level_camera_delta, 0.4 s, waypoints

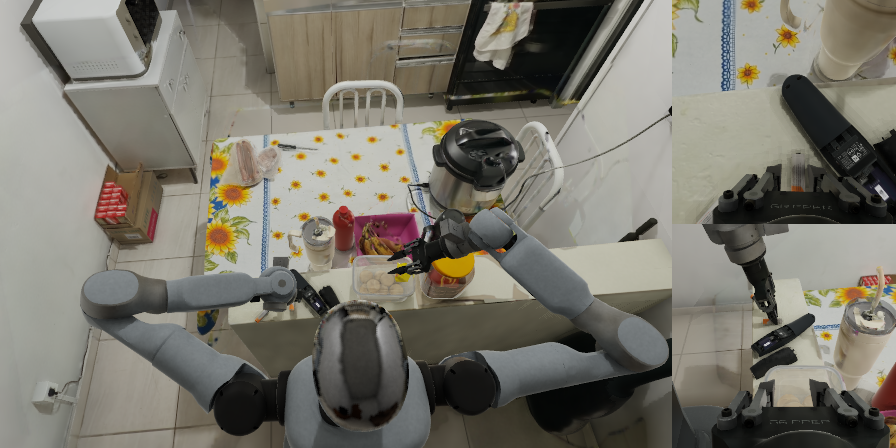R 131 1025 477, -74 67 1, 2 0 100, 35. L -165 1212 455, 0 96 26, 100 1 -1, 27. Camera 1229, -2 86 51, 100 2 0

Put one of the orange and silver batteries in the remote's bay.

R500500500500500500499 L503500507499498500501
